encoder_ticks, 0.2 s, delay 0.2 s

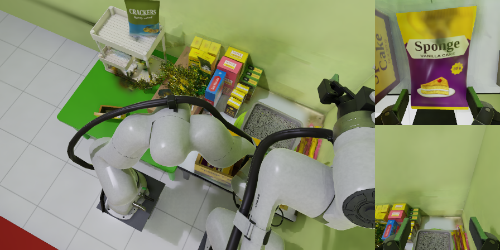R joints 0 -61 -4 -130 0 134 -2, 370 -290 741, 91 0 -42, 0 -100 0, 91. L joints -36 33 -36 -122 51 142 -109, 192 -282 21, 18 1 -98, 2 -100 -1, 91. Camera -68 -78 1239, 35 17 -92, 43 -90 0
2054,1350,1998,570,2045,3571,2028,91,1642,2422,1636,657,2623,3659,811,91

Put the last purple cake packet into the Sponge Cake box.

2054,1350,1998,570,2045,3571,2028,91,1639,2436,1640,666,2628,3667,808,65
